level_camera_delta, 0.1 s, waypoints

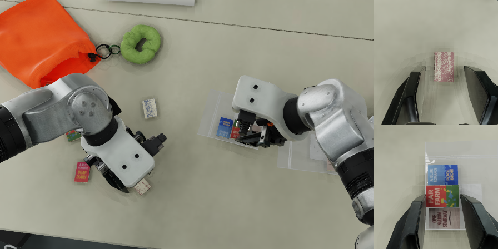R 89 664 252, -58 81 13, 26 4 96, 31. L -76 671 172, 35 86 -38, -74 1 -67, 38. Camera 689, 0 93 36, 100 0 0

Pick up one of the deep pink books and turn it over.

R500506502501500501489 L500508498500500500491
